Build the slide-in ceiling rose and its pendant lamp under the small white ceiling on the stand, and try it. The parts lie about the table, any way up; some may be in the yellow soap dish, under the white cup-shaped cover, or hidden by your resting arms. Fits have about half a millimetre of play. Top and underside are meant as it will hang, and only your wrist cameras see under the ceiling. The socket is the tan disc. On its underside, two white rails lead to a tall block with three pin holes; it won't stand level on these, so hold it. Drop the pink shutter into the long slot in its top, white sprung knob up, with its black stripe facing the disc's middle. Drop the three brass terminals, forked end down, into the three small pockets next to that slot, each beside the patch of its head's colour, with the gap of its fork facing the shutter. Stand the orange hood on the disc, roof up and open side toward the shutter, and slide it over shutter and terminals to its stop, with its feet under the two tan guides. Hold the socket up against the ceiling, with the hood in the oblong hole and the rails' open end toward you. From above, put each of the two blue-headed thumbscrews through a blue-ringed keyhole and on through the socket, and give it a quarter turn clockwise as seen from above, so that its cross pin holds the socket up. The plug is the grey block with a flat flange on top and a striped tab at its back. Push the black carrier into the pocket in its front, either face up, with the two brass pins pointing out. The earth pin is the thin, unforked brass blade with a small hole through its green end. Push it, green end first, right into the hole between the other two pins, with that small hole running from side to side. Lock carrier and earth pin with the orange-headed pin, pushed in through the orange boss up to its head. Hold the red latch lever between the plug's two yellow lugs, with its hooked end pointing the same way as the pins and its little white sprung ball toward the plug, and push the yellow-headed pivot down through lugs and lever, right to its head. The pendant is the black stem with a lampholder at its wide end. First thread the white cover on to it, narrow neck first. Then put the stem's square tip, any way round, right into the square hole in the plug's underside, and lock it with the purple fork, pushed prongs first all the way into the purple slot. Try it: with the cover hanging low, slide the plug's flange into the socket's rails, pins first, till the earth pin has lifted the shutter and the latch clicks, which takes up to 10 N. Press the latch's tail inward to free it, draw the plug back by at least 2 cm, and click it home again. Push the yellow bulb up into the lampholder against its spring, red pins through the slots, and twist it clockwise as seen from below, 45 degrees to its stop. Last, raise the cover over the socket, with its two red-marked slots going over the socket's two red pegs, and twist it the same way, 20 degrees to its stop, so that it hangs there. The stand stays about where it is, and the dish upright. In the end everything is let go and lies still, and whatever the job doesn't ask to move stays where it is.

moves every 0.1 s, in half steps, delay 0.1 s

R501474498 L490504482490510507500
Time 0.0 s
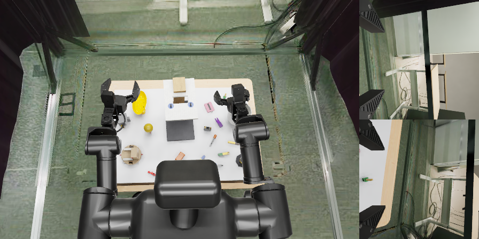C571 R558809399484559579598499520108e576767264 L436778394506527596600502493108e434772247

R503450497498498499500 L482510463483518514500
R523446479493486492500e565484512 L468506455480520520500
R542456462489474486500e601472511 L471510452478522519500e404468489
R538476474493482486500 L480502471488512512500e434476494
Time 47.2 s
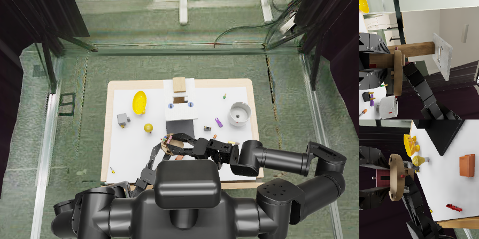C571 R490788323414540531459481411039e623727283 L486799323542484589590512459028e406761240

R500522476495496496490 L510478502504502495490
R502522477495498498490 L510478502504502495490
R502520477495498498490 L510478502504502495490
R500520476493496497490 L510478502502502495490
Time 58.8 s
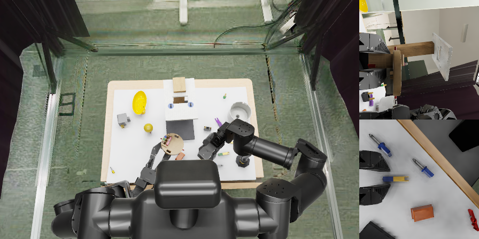C571 R532836317483596480426501567029e613738287 L486799324543484589590512459028e406761240

R496502500
R496502500
R496502500
R496502500
R494498499499502502472
R494496499499502502472
R496498500500500500481
R496500500500500500490
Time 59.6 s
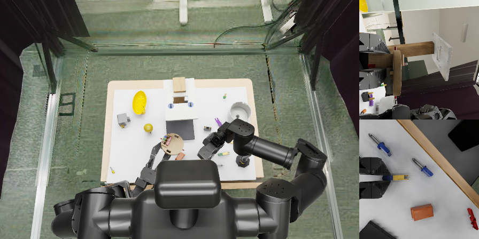C571 R532835317482596480426500567011e613738287 L486799324543484589590512459028e406761240

R496498500500500500490
R496498500500500500490
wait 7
R500472500501500503490
R501446503504498502490
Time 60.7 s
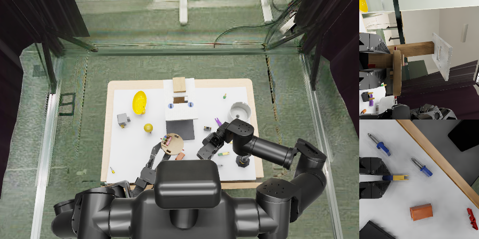C571 R531835317482596479426501567011e613737287 L486799324543484589590512459028e406761240

R509438515517492506490
R512440523530484511490
R518450519532480512490
R515458516532480512490
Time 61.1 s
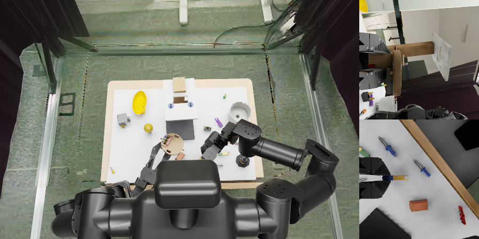C571 R532823320478597491421487560011e620731284 L486799324543484589590512459028e406761240

R513462515532480512490
R513460515531480510490
R511458514531482510490
R508458512533482510490
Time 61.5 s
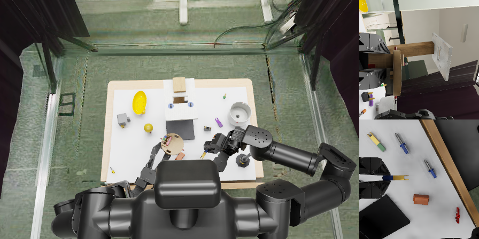C571 R534815323470595510415468542011e627723278 L486799324543484589590512459028e406761240

R508460510533480510490
R507460510531480510490
R506458511532480508490
R502458510532480508490
